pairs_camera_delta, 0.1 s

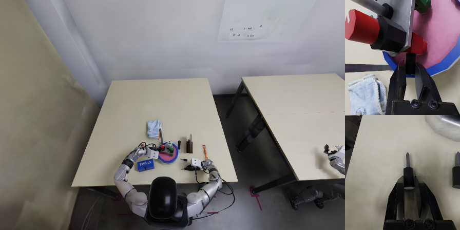R 114 404 1032, -84 35 41, -2 -78 63, 13. L -100 265 1025, 71 11 70, -18 98 2, 14. Camera 1072, -2 -62 -79

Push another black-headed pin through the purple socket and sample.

R: position x=-1 y=-1 z=-3 rotation rx=-0.3 ry=-0.1 rz=-0.8 grip=-13 | L: position x=+0 y=+0 z=+0 grip=-14
